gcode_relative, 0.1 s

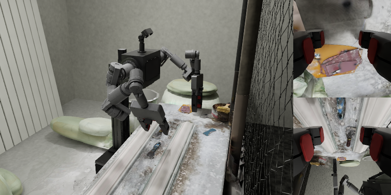R 413 -464 121, -2 62 -78, -100 -3 0, 106. L 489 191 29, 9 -12 -99, -10 -99 11, 106. Base. Head 8 52. Camera 980 -1776 853, -41 84 -34, 90 44 0

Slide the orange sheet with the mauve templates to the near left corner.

T1 G91 G1 X0.0 Y0.0 Z0.0 A0.0 B0.0 C0.0 S105.8
T2 G91 G1 X-0.1 Y-0.4 Z-0.9 A0.0 B0.0 C0.0 S105.8
